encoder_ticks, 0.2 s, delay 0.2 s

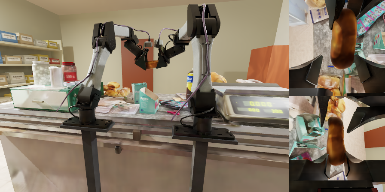R joints 11 101 91 -33 -54 -79, 431 -25 250, 27 88 -40, 79 4 61, 31. L joints -10 118 127 -73 46 75, 439 52 241, 16 -76 -63, -97 -1 -24, 87. Camera -476 -106 243, 96 18 -22, 18 -98 0
2174,3193,3078,1676,1429,1154,31,1935,3396,3493,1212,2569,2903,87

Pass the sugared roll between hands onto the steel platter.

2154,3155,3038,1725,1431,1237,24,1974,3392,3558,1128,2576,2927,87
